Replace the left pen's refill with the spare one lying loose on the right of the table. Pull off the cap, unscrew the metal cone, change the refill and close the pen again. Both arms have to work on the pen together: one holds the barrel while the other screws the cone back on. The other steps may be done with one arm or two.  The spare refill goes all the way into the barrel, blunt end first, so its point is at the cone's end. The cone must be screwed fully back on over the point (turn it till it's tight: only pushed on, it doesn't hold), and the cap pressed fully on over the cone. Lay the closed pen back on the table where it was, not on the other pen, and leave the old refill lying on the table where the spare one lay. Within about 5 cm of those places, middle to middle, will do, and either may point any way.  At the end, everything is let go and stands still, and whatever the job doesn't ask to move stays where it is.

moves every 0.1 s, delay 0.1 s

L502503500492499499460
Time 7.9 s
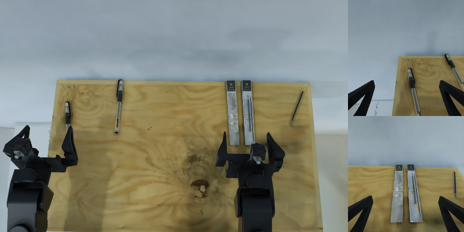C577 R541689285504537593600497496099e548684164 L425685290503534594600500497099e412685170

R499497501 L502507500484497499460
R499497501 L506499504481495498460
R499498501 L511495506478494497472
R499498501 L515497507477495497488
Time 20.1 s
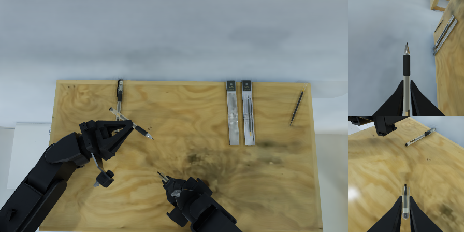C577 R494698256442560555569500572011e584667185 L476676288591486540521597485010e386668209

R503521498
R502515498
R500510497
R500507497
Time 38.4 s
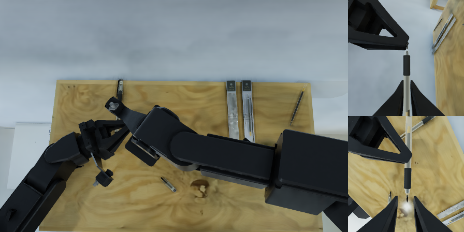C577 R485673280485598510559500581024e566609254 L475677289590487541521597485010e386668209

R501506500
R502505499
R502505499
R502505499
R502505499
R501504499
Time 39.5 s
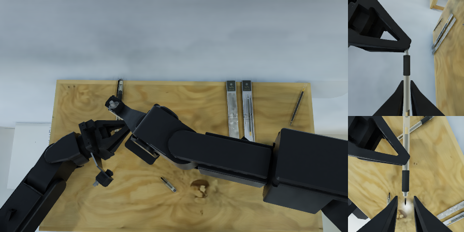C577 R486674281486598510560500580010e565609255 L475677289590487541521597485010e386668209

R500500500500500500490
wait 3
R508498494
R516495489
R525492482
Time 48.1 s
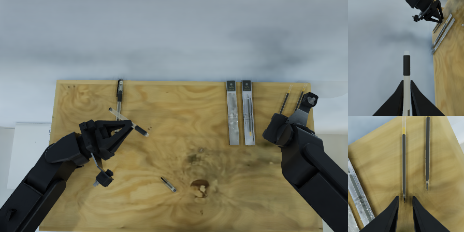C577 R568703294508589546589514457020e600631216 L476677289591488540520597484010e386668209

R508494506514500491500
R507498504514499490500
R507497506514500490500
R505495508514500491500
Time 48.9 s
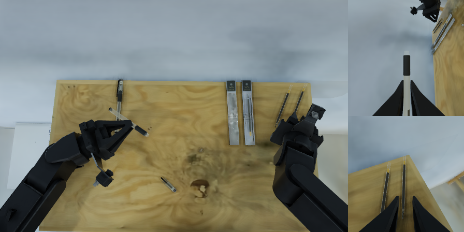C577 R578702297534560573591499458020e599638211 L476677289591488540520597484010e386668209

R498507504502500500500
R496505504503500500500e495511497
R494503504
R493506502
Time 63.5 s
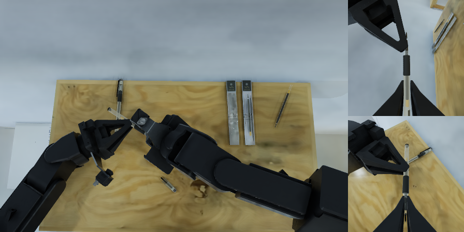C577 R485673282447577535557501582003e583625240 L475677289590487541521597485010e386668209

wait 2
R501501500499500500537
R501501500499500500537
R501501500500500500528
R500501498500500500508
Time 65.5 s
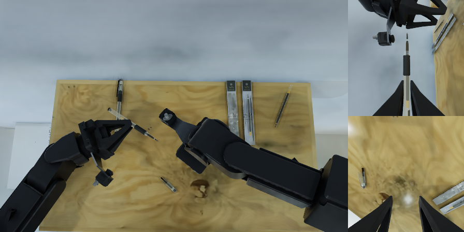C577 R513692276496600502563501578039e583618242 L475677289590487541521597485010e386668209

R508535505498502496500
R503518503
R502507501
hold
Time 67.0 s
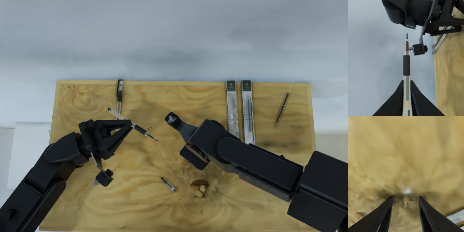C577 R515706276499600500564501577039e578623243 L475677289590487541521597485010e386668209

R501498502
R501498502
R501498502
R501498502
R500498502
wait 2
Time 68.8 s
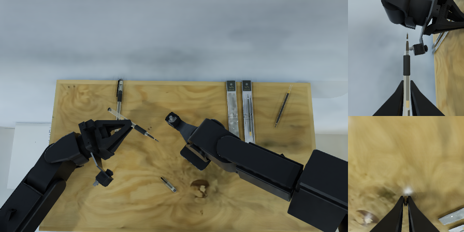C577 R516703278501600499564501577007e580621243 L475677289590487541521597485010e386668209

R499467504518489510493
R500474489519486512493
R496480485521485513493
R491485481521484513493
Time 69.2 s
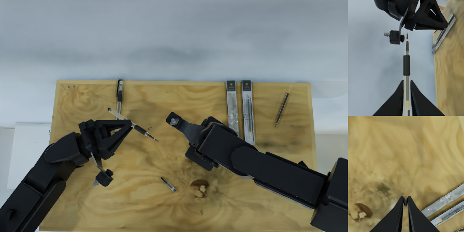C577 R514691282483594530551483584007e588617238 L475677289590487541521597485010e386668209

R491490476519483513493
R493493475518484513493
R497492476519485512493
R496492477519485512493
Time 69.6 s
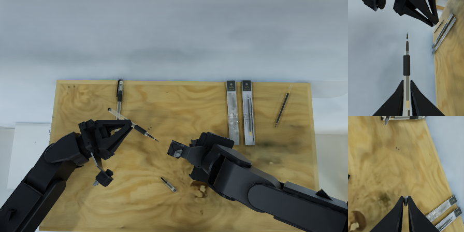C577 R508684278457574552535460585007e596618230 L475677289590487541521597485010e386668209

R496493477518486512493
R496493479519486511493e515513475
R497494480519486511493e513514476
R496492484518488512493
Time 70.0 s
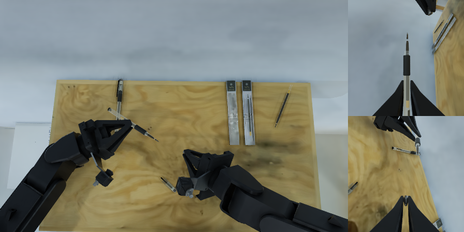C577 R503679271432545558524440576007e600621222 L475677289590487541521597485010e386668209

R496490490519488511493
R490492502512493507493
R487498515504499501493
R483494518
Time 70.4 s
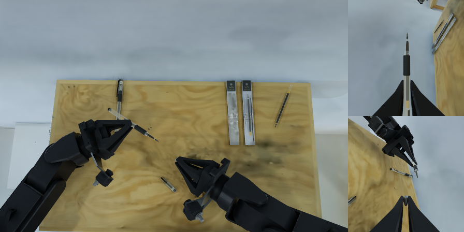C577 R499675270422527556523429566007e600625221 L475677289590487541521597485010e386668209

R480491514
R491493511
R497497507
R499499503
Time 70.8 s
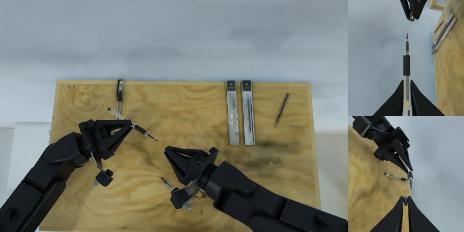C577 R494673274421526556523428566007e597626224 L475677289590487541521597485010e386668209

hold
hold
hold
hold
hold
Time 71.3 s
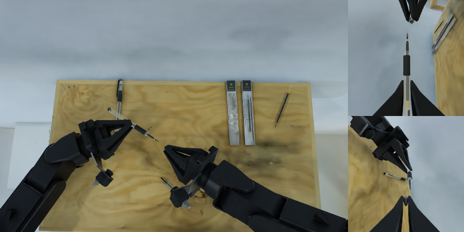C577 R494672274421526556523428566007e597626225 L475677289590487541521597485010e386668209

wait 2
R498499502
R496499504
R495498505
R496498505
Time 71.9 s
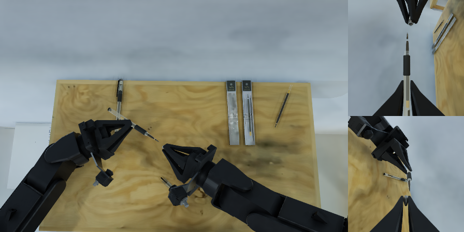C577 R493672275421526556523428566007e596626226 L475677289590487541521597485010e386668209

R496499505
R496499505
R497499503
hold
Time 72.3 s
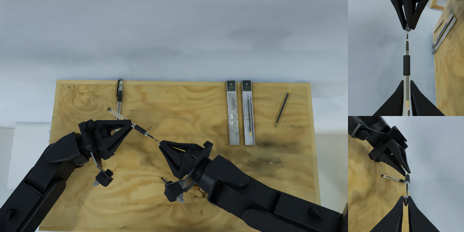C577 R491672277421526556523428566007e595627227 L475677289590487541521597485010e386668209

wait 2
R500500502
R498500503
R496501503
R495500503
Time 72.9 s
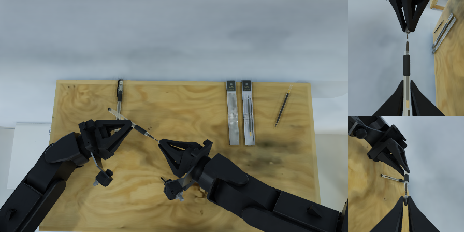C577 R491672278421526556523428566007e594627228 L475677289590487541521597485010e386668209

R494501503
R494501505
R492501505
R492501506
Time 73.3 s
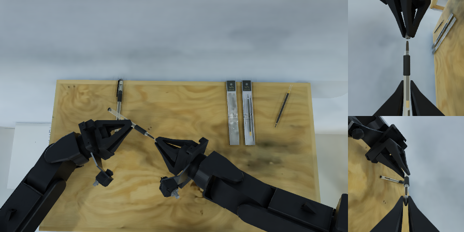C577 R488673279421526556523428566007e592628229 L475677289590487541521597485010e386668209

R493501505
R495501504
R495501504
R494501504
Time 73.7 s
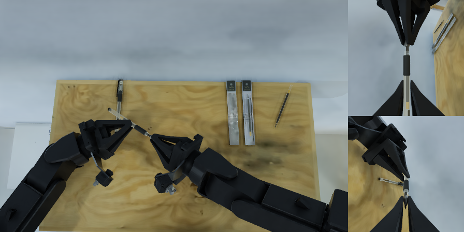C577 R486674281421526556523428566007e590629231 L475677289590487541521597485010e386668209

R493501504
R496500502
hold
hold
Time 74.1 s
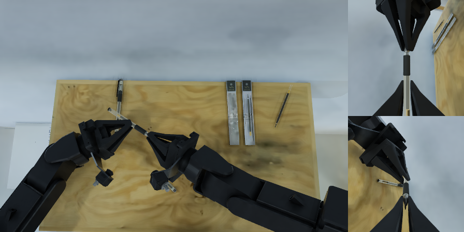C577 R484674282421526556523428566007e588630232 L475677289590487541521597485010e386668209

hold
R499500501481506513506
R498501501463511525500
R498499501461514528500
R498500501460514528500
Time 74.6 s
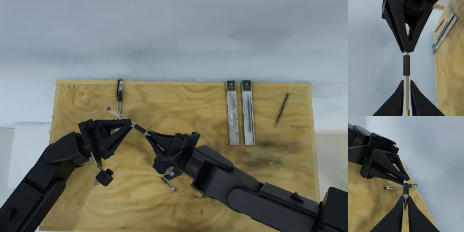C577 R484674283421526555549474583007e589633229 L475677289590487541521597485010e386668209

R498499500460514528500
R499499500460514528500e499531477
R498498500460514528500e497533474
R499498500459515529500
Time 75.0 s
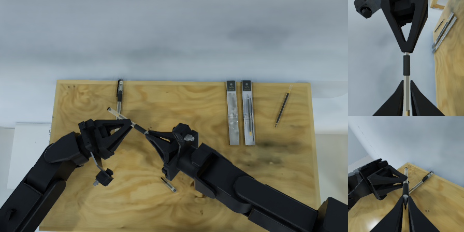C577 R484674283421526555560548564007e588643222 L475677289590487541521597485010e386668209

R499498500460514528500
R499498500460514528500
R499497500460515528500
R499497500460515528500e480540468
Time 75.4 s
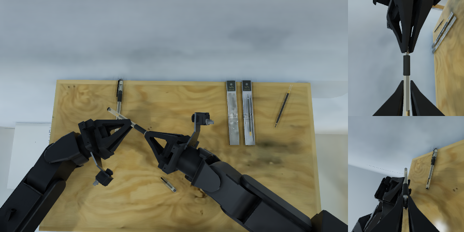C577 R484674283421526555535593506007e585653213 L475677289590487541521597485010e386668209

R501496499478509516500e483534471
R503495498495504506500
R505496498
R507498497e496510485
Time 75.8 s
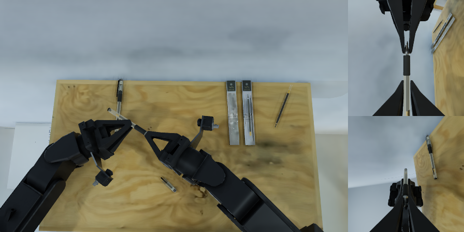C577 R484674282421526556521597484007e581662206 L475677289590488541520597484010e386668209

R505498497e495511486
R505498500500503502500 L498502502
R501501498 L497503502
R502501498 L497502502
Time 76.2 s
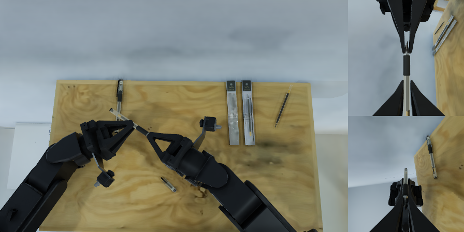C577 R485673282421526556521597484007e580664203 L477676288591487540521597484010e386668209

R501499498 L498501501
R501499499 L498501501
R502500500 L498501501
R502500500
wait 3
R501501501500500499533
R501501500500500499533
R499501499500499500522
R498501498
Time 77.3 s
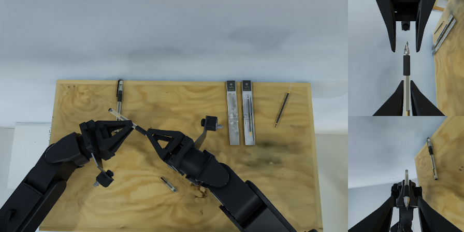C577 R485673282422525557520597485039e580664203 L476676289591487540521597485010e386668209

R498502498
R498501498
hold
R509497493
R519495487
R525499479505497493500e519496476
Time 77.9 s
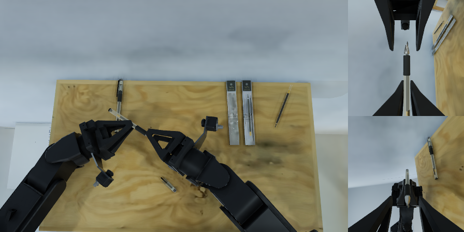C577 R487672280421526556521597485039e582663201 L476677289591487540521597484010e386668209

R525502477510494487500e522491478
R512505477514491484500
R506510480519488478500
R500516478516486478500
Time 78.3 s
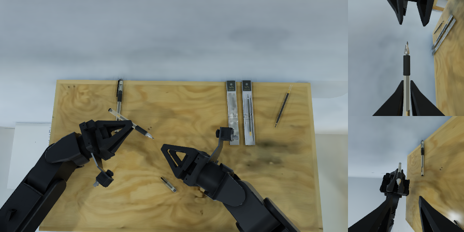C577 R495677272424536554546588507039e589659197 L476677289591487540521597484010e386668209

R500511482518487478500
R502510482518487478500
R501512480517486478500
R501512481518487478500
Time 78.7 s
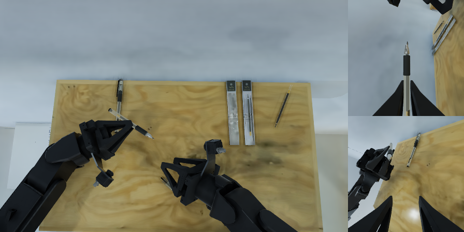C577 R495682266429548551569562538039e594652201 L476677289591487540521597484010e386668209

R500512481517487478500e504491508
R500514480516487478500e502494507
R500514481517487479500
R502519482516488479500
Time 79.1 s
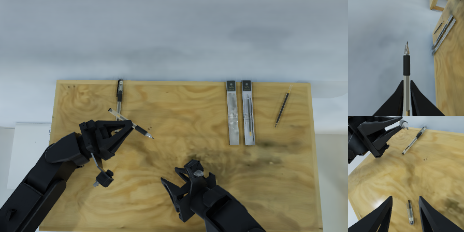C577 R495688259437557553574523563039e595650204 L476677289591487540521597484010e386668209

R503523483515489480500
R501528487507493488500
R502531494500498496500
R503522501
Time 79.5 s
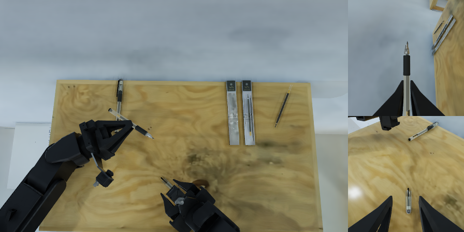C577 R495696255442560555569500572039e594649206 L476677289591487540521597484010e386668209

R503513500
R498505497
R498504497
R498504496
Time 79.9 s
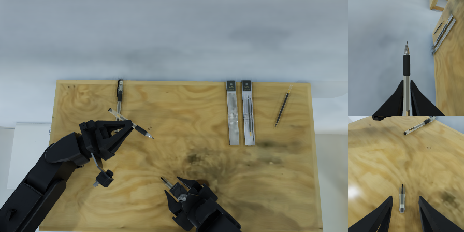C577 R497698256444561556570499572039e594649206 L476677289591487540521597484010e386668209

R498503497
R498502498
hold
hold
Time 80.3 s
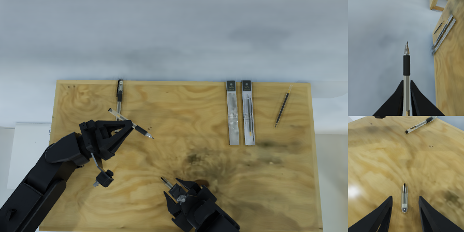C577 R496699255443561555570500572039e593650206 L476677289591487540521597484010e386668209

hold
R498504501
R496508502500499500500
R495509502
R498506503
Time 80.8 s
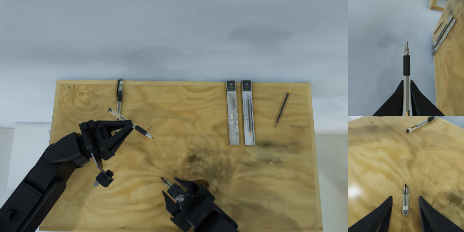C577 R495701255443561554569500572039e592651206 L476677289591487540521597484010e386668209

R499505503
R498505502
R498507501
R499508500
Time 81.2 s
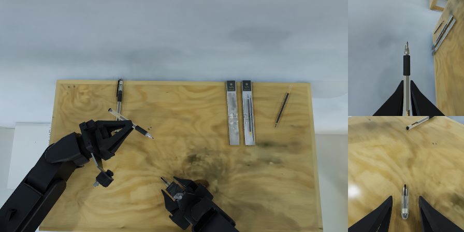C577 R494703256443561555569500572039e591652207 L476677289591487540521597484010e386668209

R500506500
R500503500
hold
hold
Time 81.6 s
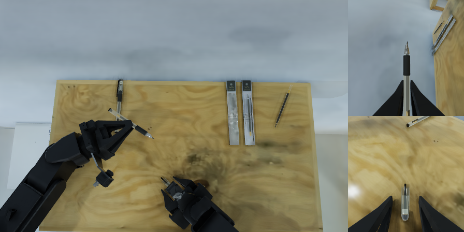C577 R494705256443562554569500572039e591652207 L476677289591487540521597484010e386668209

hold
R499500500500499500461
R499500500500499500461
R502500502501501500476
R503500503501501500490
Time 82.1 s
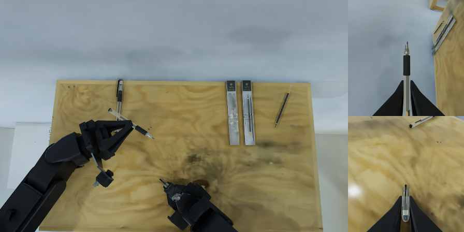C577 R493705256442561554568500573011e591653207 L476677289591487540521597484010e386668209

R502501500500500499490
R502501500500500499490
R501487501
R502474501
R505455510495496494490
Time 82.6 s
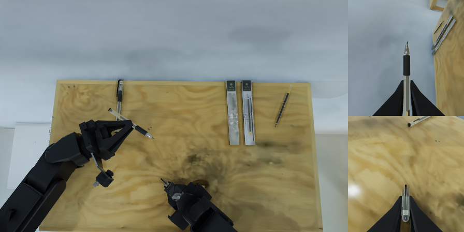C577 R494704255444564553569500573011e591649210 L476677289591487540521597484010e386668209

R511439521491493488490
R516423542494492485490
R517426540491491483490
R502446537496494489490e491471534
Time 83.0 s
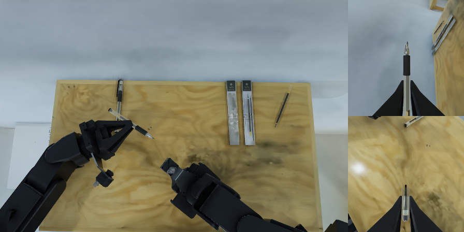C577 R501683263458586528560503580011e592639221 L476677289591487540520597484010e386668209

R485462538501498496490e481489529
R476484523
R476489517
R489491514
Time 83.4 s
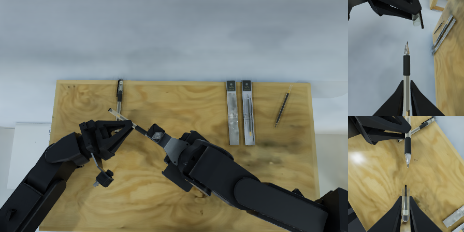C577 R495673274460587528558500581011e588633231 L476677289591487540521597484010e386668209

R493494508
R496495503
R496494502
R497494501
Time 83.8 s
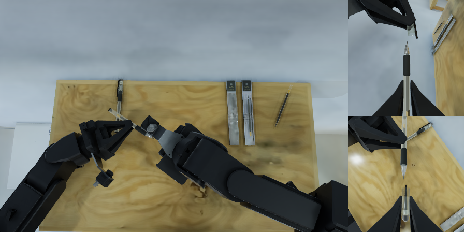C577 R494673276461588528559500581011e586633233 L476677289591487540521597484010e386668209

R497495501
R498496501
R498498499
R499498500
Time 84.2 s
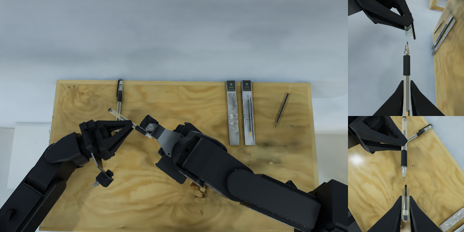C577 R494672276460587529559500581011e585632233 L476677289591487540521597484010e386668209

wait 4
R497500500
R495500501
R493500501499499499490
R494500503
R498501504
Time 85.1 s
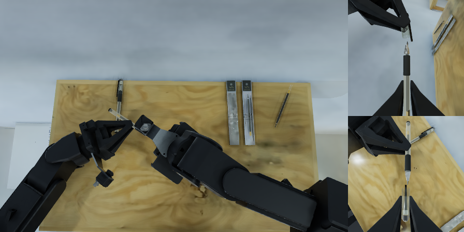C577 R491671276460587528557500582011e584632235 L476677289591487540520597484010e386668209

R501503501
R503503500
R503503500
R503503501
R503503500
R502503501
R502502501
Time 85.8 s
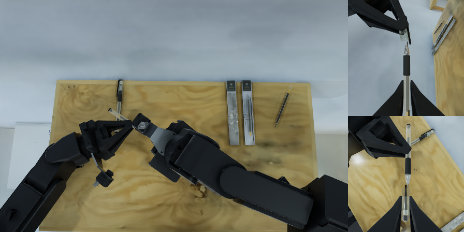C577 R491671276460587528557500582011e583632235 L476677289591487540520597484010e386668209

R502502501
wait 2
R500501501
R499501502
R497502503499501500490
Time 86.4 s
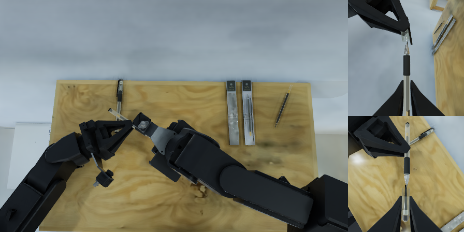C577 R491672277461588527558500582011e583632235 L476677289591487540520597484010e386668209

R495502504
R494500502
R494499500
R496498499
